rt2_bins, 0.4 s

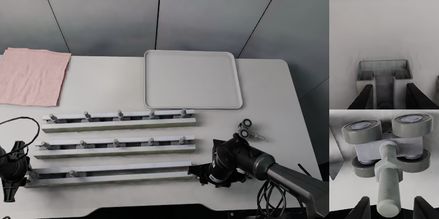R 138 -191 68, -17 2 -98, -17 -98 1, 38. L 173 369 54, 0 0 -100, 100 3 0, 29. Camera 28 22 843, 42 -9 -90, -3 -100 9

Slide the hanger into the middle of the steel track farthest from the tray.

0 142 125 135 122 95 130 152 129 128 128 128 128 128 178
